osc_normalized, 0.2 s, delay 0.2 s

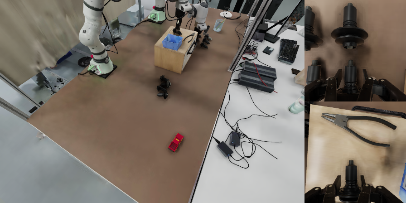R 457 -29 241, 0 0 -100, 20 -98 0, 45. L 574 211 23, 1 0 -100, 2 -100 0, 48. Camera 845 -1142 858, -29 49 -82, 87 49 -2

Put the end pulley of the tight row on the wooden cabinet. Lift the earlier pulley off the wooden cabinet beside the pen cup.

[0.027, -0.125, 0.199, 0.000, -0.004, 0.002, 0.03, -0.005, -0.018, 0.229, -0.001, 0.003, 0.003, 0.04]
